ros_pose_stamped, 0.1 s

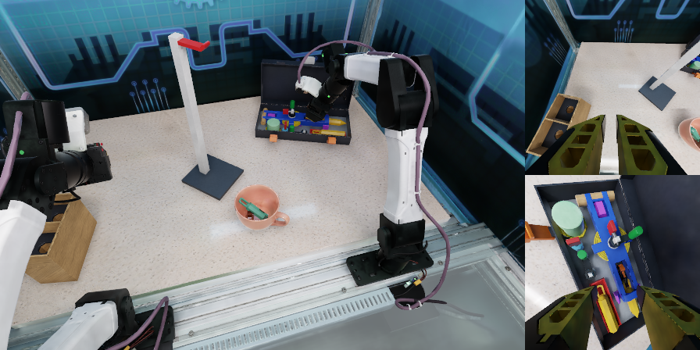R 519 -307 98, 47 14 -87, 72 -63 29, 54. L 248 285 277, 77 1 -64, 0 -100 0, 14. Camera -225 73 694, 64 -17 -75, -26 -96 0
right_pose: {position: {x: 0.5187, y: -0.3073, z: 0.0981}, orientation: {x: 0.867, y: 0.428, z: 0.251, w: 0.042}}
right_gripper: {position: 0.0543}
left_pose: {position: {x: 0.2484, y: 0.2854, z: 0.2770}, orientation: {x: -0.904, y: -0.001, z: -0.427, w: 0.003}}
left_gripper: {position: 0.0145}

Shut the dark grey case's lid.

right_pose: {position: {x: 0.5332, y: -0.3021, z: 0.1537}, orientation: {x: 0.882, y: 0.310, z: 0.347, w: 0.071}}
right_gripper: {position: 0.0537}
left_pose: {position: {x: 0.2485, y: 0.2856, z: 0.2770}, orientation: {x: -0.904, y: -0.001, z: -0.428, w: 0.003}}
left_gripper: {position: 0.0144}
